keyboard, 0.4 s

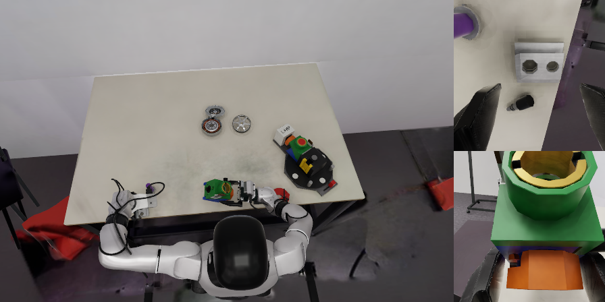R -14 950 362, -99 -16 0, 2 -11 99, 63. L -334 989 314, -3 99 16, 19 16 -97, 67. Camera 1049, 0 87 50, 100 0 0

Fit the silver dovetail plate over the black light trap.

R> x15 L> f21 w4
